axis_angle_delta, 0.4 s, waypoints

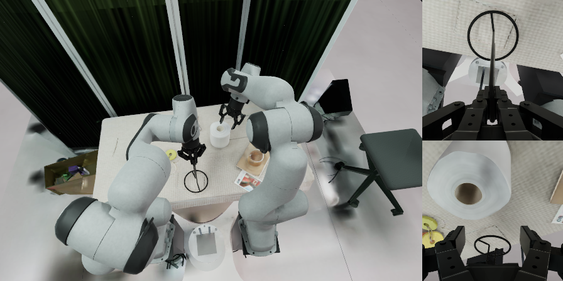R 475 -136 199, -39 35 -85, -56 -83 -9, 60. L 236 43 268, -32 -5 -95, 26 -97 -4, 5. Camera -199 -13 1188, 50 -3 -86, -6 -100 0

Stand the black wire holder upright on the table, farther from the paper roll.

right position: 0.4 0.0 -0.4; rotation: 0.77 0.46 -0.45 0.9; gripper: 6.0
left position: -3.4 1.8 -1.2; rotation: -0.31 -0.16 -0.94 6.2; gripper: 0.0
